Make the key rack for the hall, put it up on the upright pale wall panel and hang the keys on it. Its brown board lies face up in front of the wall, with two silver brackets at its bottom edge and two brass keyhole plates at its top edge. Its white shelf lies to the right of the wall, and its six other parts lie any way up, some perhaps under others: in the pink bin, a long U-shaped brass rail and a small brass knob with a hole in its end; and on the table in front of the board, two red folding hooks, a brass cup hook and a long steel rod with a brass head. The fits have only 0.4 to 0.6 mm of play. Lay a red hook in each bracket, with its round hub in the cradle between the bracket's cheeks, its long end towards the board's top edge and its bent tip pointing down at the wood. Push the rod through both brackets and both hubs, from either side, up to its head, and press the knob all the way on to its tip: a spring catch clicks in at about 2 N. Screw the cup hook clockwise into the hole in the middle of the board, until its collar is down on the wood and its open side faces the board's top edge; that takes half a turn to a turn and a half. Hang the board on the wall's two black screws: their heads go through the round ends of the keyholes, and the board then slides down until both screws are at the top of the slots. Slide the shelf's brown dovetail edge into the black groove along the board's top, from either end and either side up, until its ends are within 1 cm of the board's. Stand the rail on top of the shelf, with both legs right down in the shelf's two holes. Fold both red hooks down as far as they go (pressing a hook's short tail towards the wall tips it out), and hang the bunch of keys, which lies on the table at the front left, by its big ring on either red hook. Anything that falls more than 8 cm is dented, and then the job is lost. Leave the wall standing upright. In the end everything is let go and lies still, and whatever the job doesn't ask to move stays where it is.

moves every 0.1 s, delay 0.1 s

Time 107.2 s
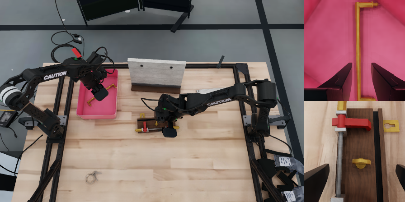C565 R505752339448586497494500600079 L432748381513599509562499422021

R497506500
R498506500
R499504500
R498503500
R498503500
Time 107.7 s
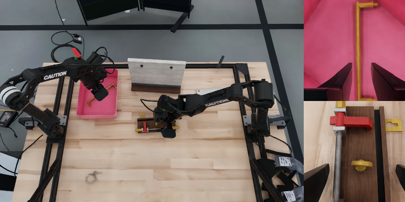C565 R504754339448586497494500600079 L432748381513599509562499422021

R498505501
R497504500
R498504500
R498504500
R498504500
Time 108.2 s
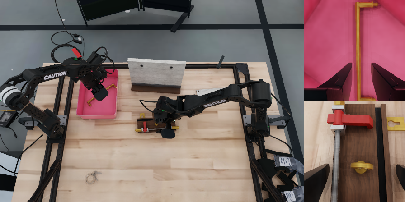C565 R503756339448586497494500600079 L432748381513599509562499422021

R498505500
R498505499
R497504500
R498503500
hold
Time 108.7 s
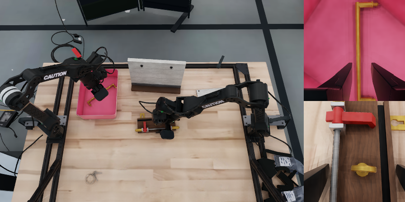C565 R502759339449586497493500600079 L432748381513599509562499422021

hold
hold
R500500500500500500460
R500499500500500500460
R501501500500500499460
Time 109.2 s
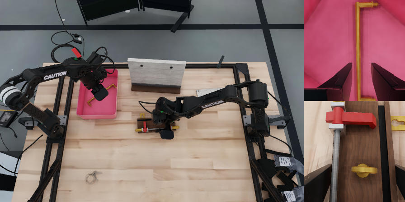C565 R502759339448586497493500600070 L432748381513599509562499422021

R500500500500500500460
R500500500500500500460
hold
hold
hold
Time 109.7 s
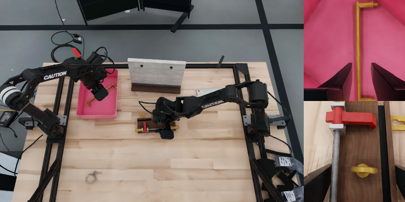C565 R502759339449586497493500600070 L432748381513599509562499422021

hold
R500487502503500500490
R501474505505500500490
R500473511512501500490
R499478515517502501490
R499485516517502501490
R498488513515501501490
